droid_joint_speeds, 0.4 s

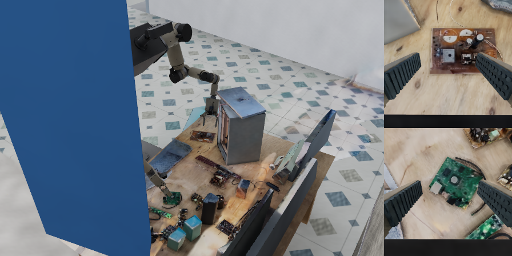R joints 9 61 139 67 -34 -3 -75, 419 -264 56, 23 41 -88, 87 -49 0, 75. L joints 35 80 -75 -91 -37 79 55, 300 342 67, 18 -49 -85, -94 -34 -1, 75. Camera 1230 -1235 1304, -46 68 -56, 83 56 0

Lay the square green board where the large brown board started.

[-0.11, 0.03, 0.10, -0.10, -0.03, 0.02, -0.05, 0.00, 0.00, 0.00, 0.00, 0.00, 0.00, 0.00, 0.00, 0.00]
